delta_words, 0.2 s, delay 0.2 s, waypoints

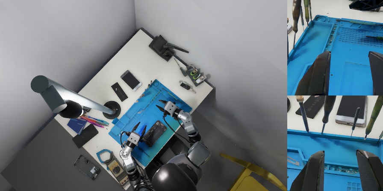R 89 961 135, -78 39 50, 54 0 84, 26. L -4 948 13, 51 22 84, 86 -2 -51, 33. Camera 1079, 0 98 19, 100 0 0

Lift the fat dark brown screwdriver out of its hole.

R left 39 down 22 away 18 tipnear 1 ccw 1 tipleft 7 open 1 L right 0 tipaway 0 close 1
